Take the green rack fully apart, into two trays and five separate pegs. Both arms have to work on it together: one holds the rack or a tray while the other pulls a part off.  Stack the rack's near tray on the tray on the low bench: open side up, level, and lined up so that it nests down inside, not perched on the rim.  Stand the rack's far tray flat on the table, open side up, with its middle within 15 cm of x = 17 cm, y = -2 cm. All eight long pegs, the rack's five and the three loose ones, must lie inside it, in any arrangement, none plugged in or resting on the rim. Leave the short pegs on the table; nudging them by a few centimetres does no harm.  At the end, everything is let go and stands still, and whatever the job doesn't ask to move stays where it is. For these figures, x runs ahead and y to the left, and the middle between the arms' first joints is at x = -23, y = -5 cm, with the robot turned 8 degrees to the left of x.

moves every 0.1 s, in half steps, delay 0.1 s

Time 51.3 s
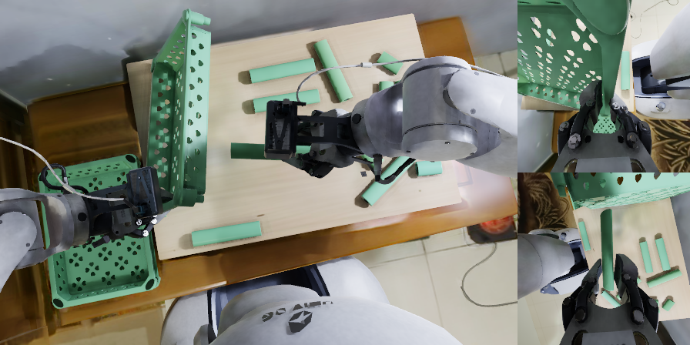C581 R513679288437577496505509600020e626639266 L469699267570568522524506403004e391622193

R532550616505496497490e481524509 L536512505500496563498
R534550617505496497490e473528513 L536520505500496563498
R532546616504498499490 L538528505498496560498
R531542612504498499490 L534538504497496560498
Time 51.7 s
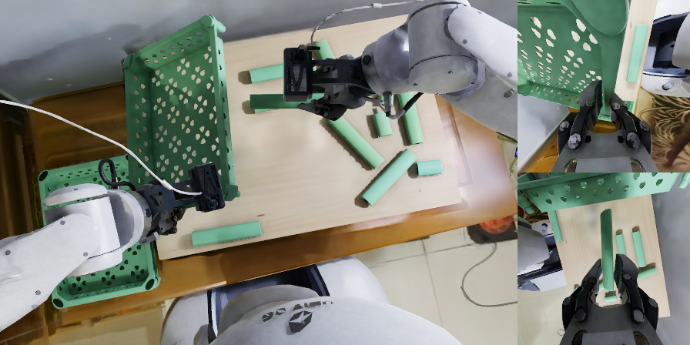C581 R520691314438579497500503600020e621643269 L472705269522595523526518405004e397628210

R528540607504498499490 L534544504497496560498e588570631
R520526579504498499490 L527550506498494556498e603558621
R514516550 L528552504496494553498
R505504525 L515546505497498539498
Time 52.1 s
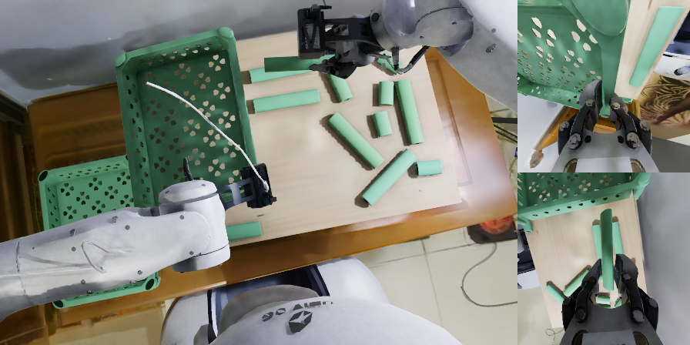C581 R525698330439579497497501600020e615644272 L479716268482597519524523406004e413637234

R501500511 L497532516502502528498
R499496504 L494534505500498513498e536484532
R499496502 L499530504
R499496502 L495516503
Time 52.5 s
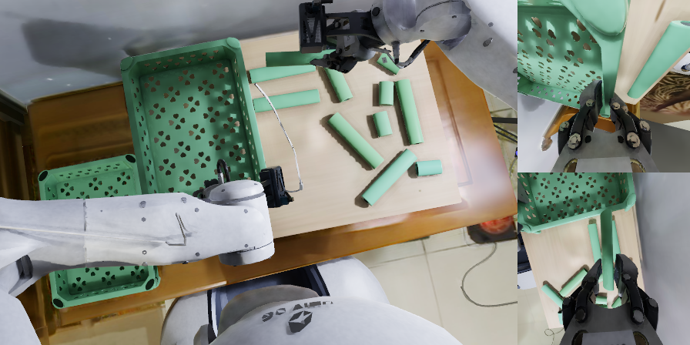C581 R525698331439579498498501600020e614645273 L479722270471594520521527406004e425632246

R499496502 L498506501e505492506
R499496502 Le505492506
R499496502
R499496502
